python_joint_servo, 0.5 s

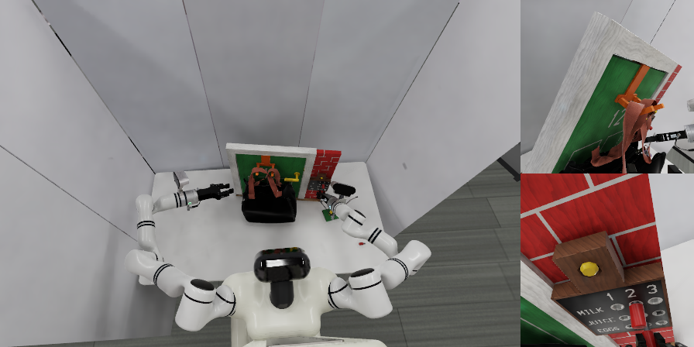R joints 20 79 -124 -102 -154 -47 -107, 464 -249 158, 68 13 -72, -15 -94 -31, 12. L joints -31 -78 96 46 48 82 -117, 438 173 324, 32 -90 -30, -78 -43 45, 36. Camera -85 50 1371, 49 -1 -87, -6 -100 -2
right.servo_j([0.349, 1.376, -2.158, -1.777, -2.692, -0.824, -1.859])
right.gripper.move(0.012)
left.servo_j([-0.548, -1.367, 1.669, 0.802, 0.842, 1.427, -2.034])
left.gripper.move(0.036)

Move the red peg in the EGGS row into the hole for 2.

right.servo_j([0.361, 1.376, -2.158, -1.761, -2.680, -0.819, -1.864])
right.gripper.move(0.000)
